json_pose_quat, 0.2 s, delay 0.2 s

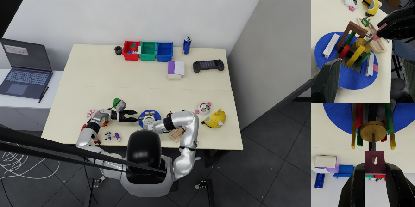R 293 14 141, 64 5 -77, -10 100 -1, 20. L 298 90 131, 9 -96 -27, -85 -21 49, 64. Camera -110 -47 1058, 47 3 -88, 2 -100 -2
{"right": {"position": [0.293, 0.014, 0.141], "rotation": [0.339, -0.048, 0.940, 0.010], "gripper": 0.020}, "left": {"position": [0.298, 0.090, 0.131], "rotation": [0.512, 0.707, -0.364, 0.324], "gripper": 0.064}}

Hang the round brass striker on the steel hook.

{"right": {"position": [0.295, 0.013, 0.133], "rotation": [0.331, -0.047, 0.942, 0.009], "gripper": 0.000}, "left": {"position": [0.298, 0.089, 0.131]}}
